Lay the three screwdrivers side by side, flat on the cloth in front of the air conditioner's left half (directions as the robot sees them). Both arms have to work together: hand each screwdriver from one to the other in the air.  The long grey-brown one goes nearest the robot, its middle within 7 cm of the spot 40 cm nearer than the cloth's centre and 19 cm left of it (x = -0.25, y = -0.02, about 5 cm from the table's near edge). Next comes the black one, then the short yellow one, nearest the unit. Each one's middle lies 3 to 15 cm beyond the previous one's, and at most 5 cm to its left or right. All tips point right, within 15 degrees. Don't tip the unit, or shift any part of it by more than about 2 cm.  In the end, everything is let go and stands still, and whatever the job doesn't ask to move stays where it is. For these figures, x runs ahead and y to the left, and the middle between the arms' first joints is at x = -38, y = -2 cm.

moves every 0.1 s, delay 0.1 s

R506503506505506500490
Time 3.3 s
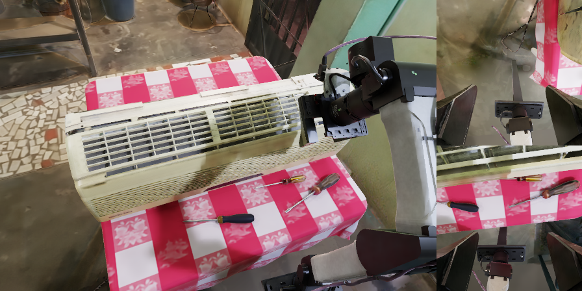C554 R576619344490590541597500523087 L402614302489588547597499526087

R512506513510513500490
R519516507511518500483
R525518500513522500489
R523512498512520500493
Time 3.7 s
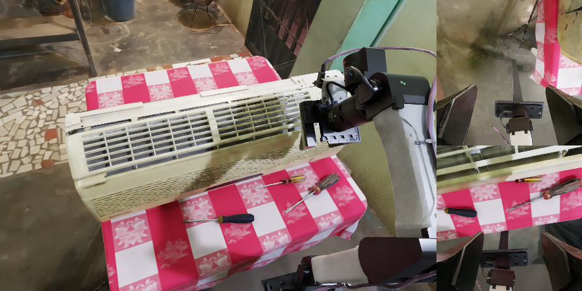C554 R578626344493590543599500515070 L402614302489588547597499526087

R523512500512521500489
R524517503512522500490
R522516502510520500494
R524517503511522499500
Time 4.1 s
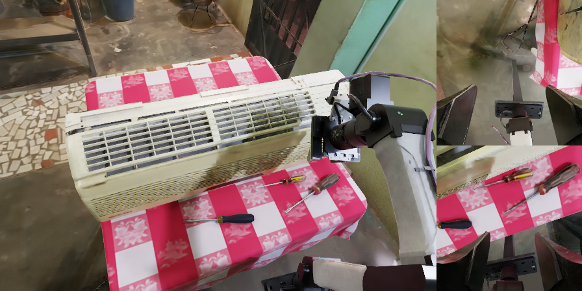C554 R584635340501588547600500496057 L402614302489588547597499526087

R525517506513524499500
R522513505512520499500
R524515507512522499500
R525516510514524498500
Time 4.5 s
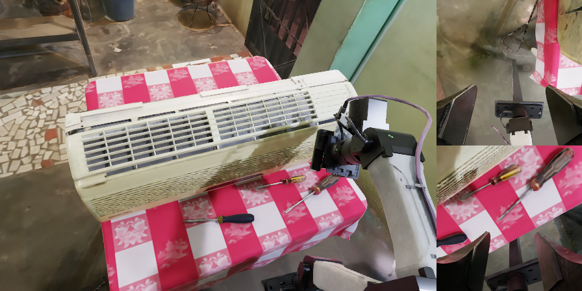C554 R590644339511586550598500478057 L402614302489588547597499526087

R522512508512520498500
R524514509513522498500
R527515513515525498500
R522511511513521498500
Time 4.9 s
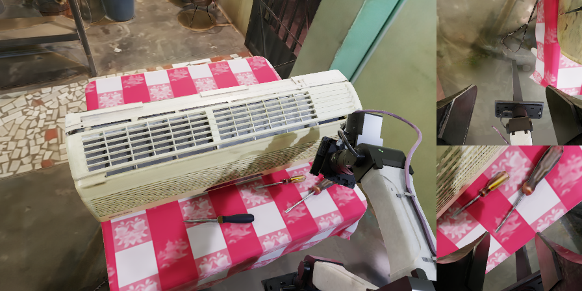C554 R595653339520584551592501462057 L402614302489588547597499526087

R523513512512522498500
R524515515514524498500
R522513512512520498500
R523518512511522498500
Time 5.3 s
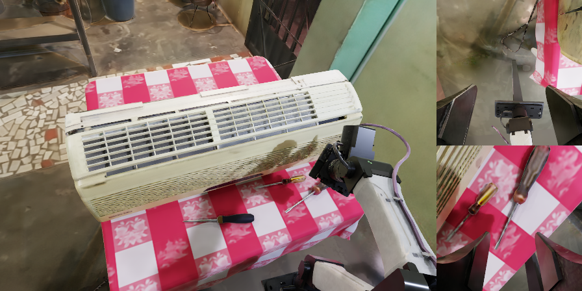C554 R599662340530581551584504445057 L402614302489588547597499526087

R523518515511523498500
R521517514510520498500
R520517512508519499500
R519512513509518498500
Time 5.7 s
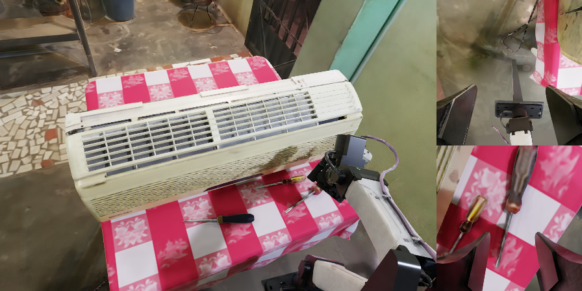C554 R603670341538579549574506433057 L402614302489588547597499526087

R518512512508517498500
R515512509507515498500
R514508508506513498500
R513506507505511498500
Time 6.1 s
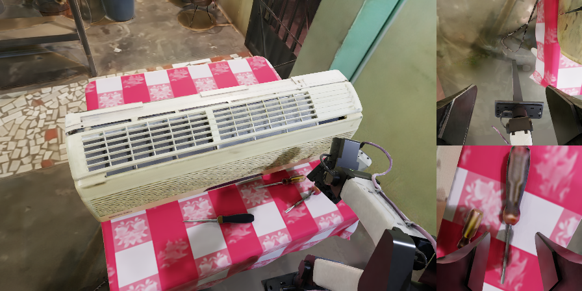C554 R606676343543577546566508425057 L402614302489588547597499526087

R511505505504509498500
R510506503503508498500
R510507501502508498500
R510507501502508498500
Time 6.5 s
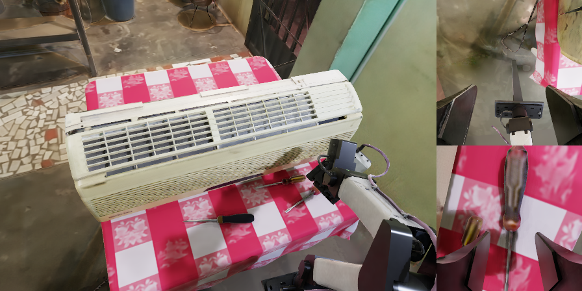C554 R607678344546577545562509422057 L402614302489588547597499526087

R509505501502507498500
R508502501502506498500
R508499501502505498500
R508499501502505498500
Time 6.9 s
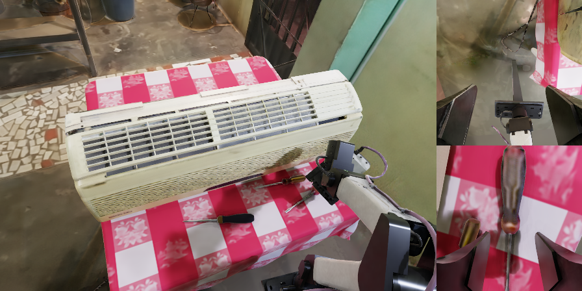C554 R607680344546577544560509421057 L402614302489588547597499526087

R508499501502505498500
R508499501502505498500
R506499500501504498500
R504500500
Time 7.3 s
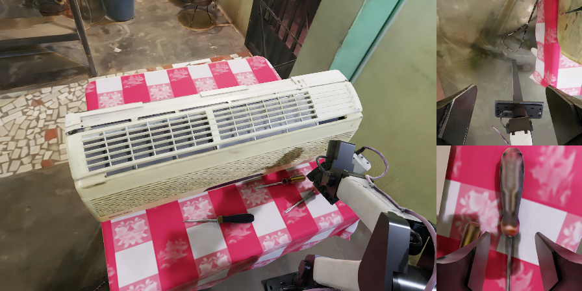C554 R608680345548576544558510419057 L402614302489588547597499526087

R502500499
hold
hold
hold
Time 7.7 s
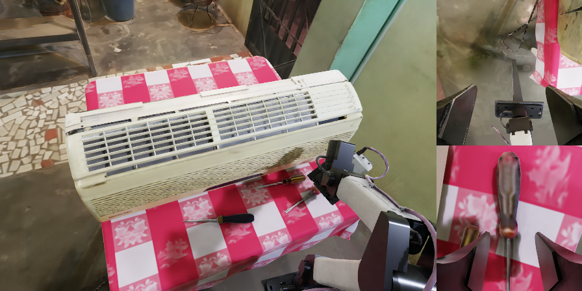C554 R609680345550575543557509418057 L402614302489588547597499526087

hold
R505504511503499500500
R510507522507498499500
R510516521505499499500
R507521516503498500500
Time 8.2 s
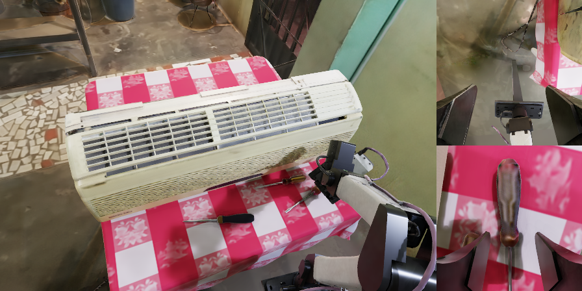C554 R611682347551574543555511417057 L402614302489588547597499526087

R502520511501497500500
R500519506500496501500
R497514504499496501500
R497511502499496501500
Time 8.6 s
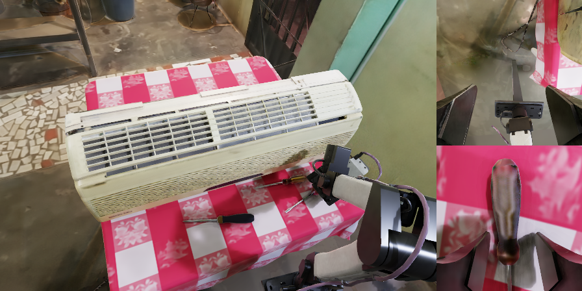C554 R613690348552574542554510416057 L402614302489588547597499526087

R496506502499496501460
R495507500498496501460
R495506499498496502460
R495506499497496502469
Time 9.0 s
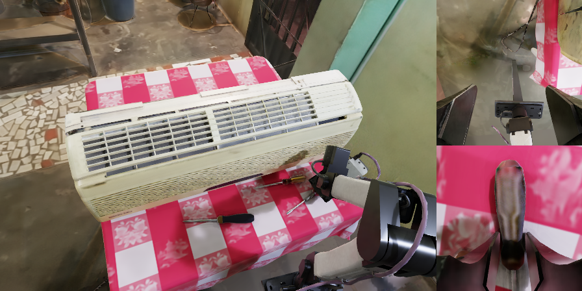C554 R613690349553573543554511416032 L402614302489588547597499526087

R495506499497496502469
R495506499497496502469
R495505499497496502490
R495505499498496502490
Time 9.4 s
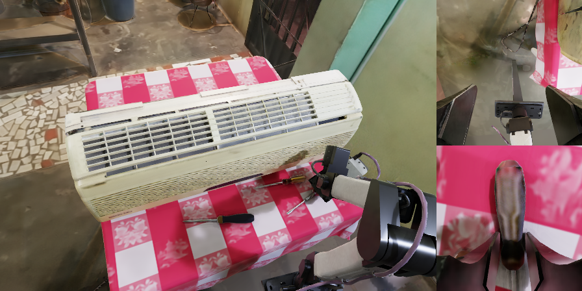C554 R613690349552573543554510417032 L402614302489588547597499526087

R495505498498497502490 L507497502505506501492
R496505498498498502490 L514494505510511502492
R491506486492498505490 L526493498515517502488
R486506475487498507490 L538489491519521503492
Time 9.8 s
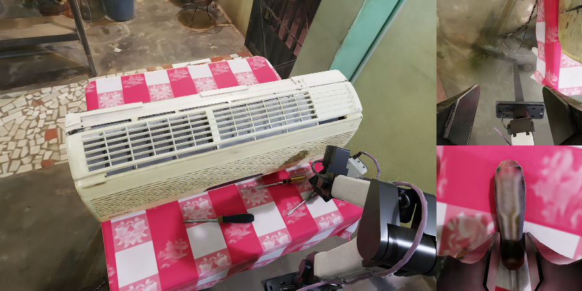C554 R613690349552573544555510417032 L403616302490587548597499522079

R478494470486497511490 L544487487521523503488
R471482466486496515490 L545487489522524503492
R474482469488497514490 L531489498517518501495
R472475476492497513490 L526492502515516501500
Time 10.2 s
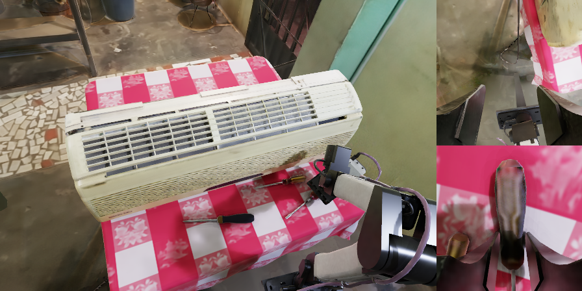C554 R609690344544581538558507419033 L416615295498578562600500502065

R470468483497496513490 L524493504515516501500
R467461485500496514490 L529495501516517501500
R463458486502496515490 L530490499518517502500
R461459487502496515490 L531488500519517502500
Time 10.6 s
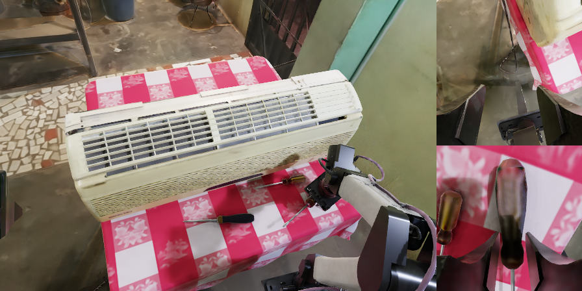C554 R600685336530590533561509422032 L422616294506572569599502489065

R461464485501496515490 L528489501518516502500
R460467483500496516490 L527491502518515502500
R459466482500496516490 L526491503518515502500
R460465484501497516490 L525491503518514502500
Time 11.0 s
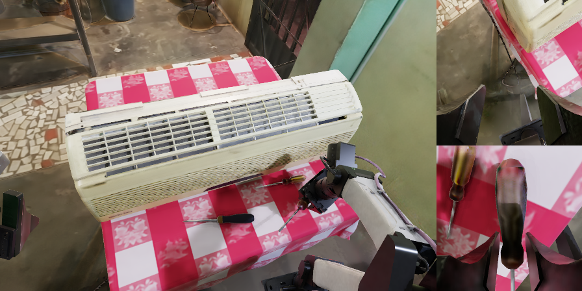C554 R589679330514594532565516425032 L430617292515563576597507475065

R459464484501496516490 L526492501518515502500
R459465482501497517490 L529494500517516502500
R461466483501497517490 L527495499516515502500
R459466482501497517490 L526496499516515502500
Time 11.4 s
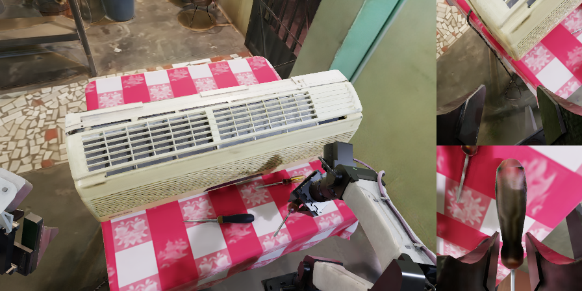C554 R578674325497595530567524429032 L440618289528553580591512460065

R458465482500496518490 L525499499515514501500
R459465483501497517490 L524499499514514501500
R458464483501497518490 L524497499515514501500
R457464482500497519490 L524496501517514500500
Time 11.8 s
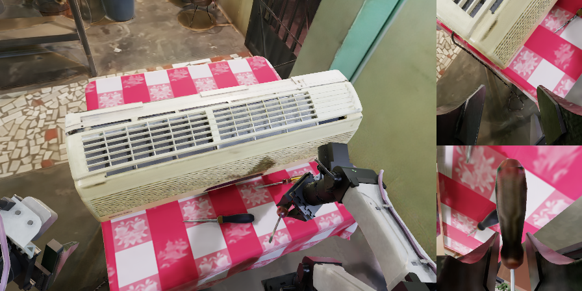C554 R566669320480595526567532433032 L448623287542548577582517445065

R459465483500497518490 L522496502517513500500
R458464485501497519490 L522496503518513500500
R456463485502497520490 L524494504519513499500
R458463487502497519490 L523493504519513499500
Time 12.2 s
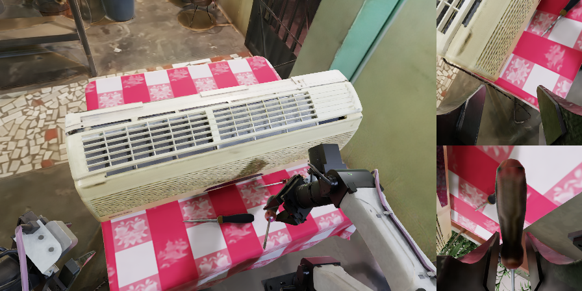C554 R555664315464591521566541436032 L456627285554542573571524434065

R457462486502497520490 L523492505519513498500
R456462485501497521490 L523491506520513498500
R456462486501497521490 L524491505520514498500
R455462486501496521490 L525492504520515498500
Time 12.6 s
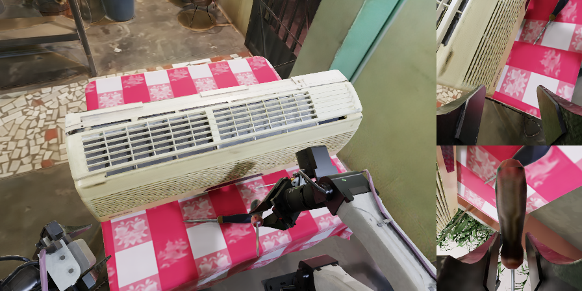C554 R543659309450585515563548439032 L463632285563535569561533428065

R455463486502496522490 L526491504520516497500
R456464486502496522490 L527491502519517496500
R457465483501495522490 L529491501520518496500
R457466481500494522490 L531490501520520496500
